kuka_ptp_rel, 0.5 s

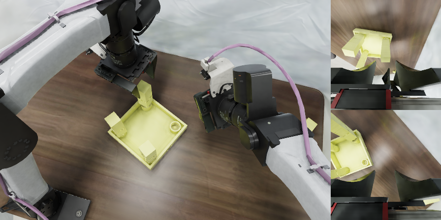R joints 28 91 60 -18 -11 -12, 338 -69 106, 48 48 -74, 71 -71 0, 62. L joints -20 112 106 -83 0 -95, 338 117 153, 1 -1 -100, 97 -26 1, 62. Camera 83 -15 683, 36 10 -93, 27 -96 0

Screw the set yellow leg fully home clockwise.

R: PTP_REL {A1 -5.78, A2 1.89, A3 6.85, A4 -14.24, A5 4.58, A6 2.97}
R: GRIP(62.5)
L: PTP_REL {A1 -0.59, A2 -1.12, A3 -7.24, A4 6.64, A5 -0.42, A6 -0.54}
L: GRIP(62.3)
